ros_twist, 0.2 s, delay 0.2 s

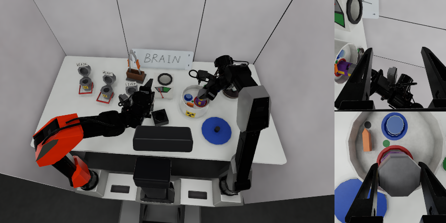R 392 -199 144, 16 46 -87, 95 -31 0, 48. L 316 39 274, 95 -19 -25, 27 7 96, 62. Camera -125 -22 899, 48 0 -88, 3 -100 2

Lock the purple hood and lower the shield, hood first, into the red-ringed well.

right_twist: {linear: {x: 0.003, y: 0.001, z: -0.032}, angular: {x: 0.00, y: 0.00, z: 0.00}}
right_gripper: {position: 0.005}
left_twist: {linear: {x: 0.000, y: 0.000, z: 0.000}, angular: {x: 0.00, y: 0.00, z: 0.00}}
left_gripper: {position: 0.062}
